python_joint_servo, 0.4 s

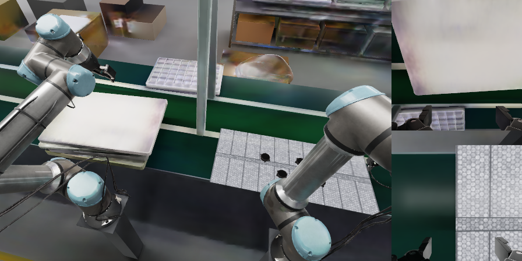R joints 33 -76 112 -126 -89 -57, 399 -748 87, 2 -1 -100, 0 100 -1, 87. L joints 72 -125 113 -103 -81 -15, 375 448 402, 45 2 -89, -1 100 2, 87. Camera -295 -83 978, 64 14 -76, 22 -98 0
right.servo_j([0.581, -1.333, 1.954, -2.207, -1.561, -0.991])
right.gripper.move(0.087)
left.servo_j([1.263, -2.187, 1.970, -1.794, -1.419, -0.270])
left.gripper.move(0.087)

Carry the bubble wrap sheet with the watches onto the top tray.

right.servo_j([0.573, -1.300, 1.958, -2.229, -1.574, -0.996])
